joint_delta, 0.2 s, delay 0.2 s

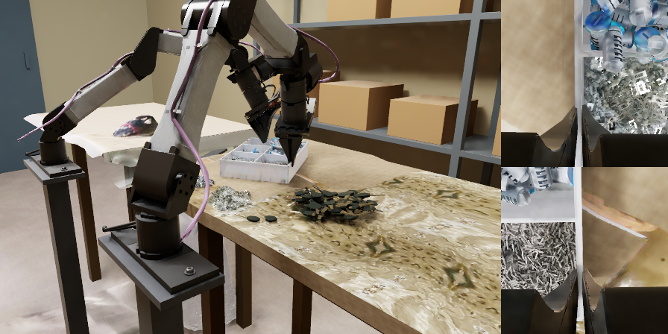R joints 18 120 93 -45 -6 -14, 418 -154 48, 27 19 -94, 54 -84 -1, 3. L joints -21 147 136 -54 17 32, 519 61 49, 28 -43 -86, -84 -54 0, 3. Camera -233 -812 310, 60 75 -29, 78 -62 0

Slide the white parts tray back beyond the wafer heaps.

R501493487514492521536 L500509515498513514537
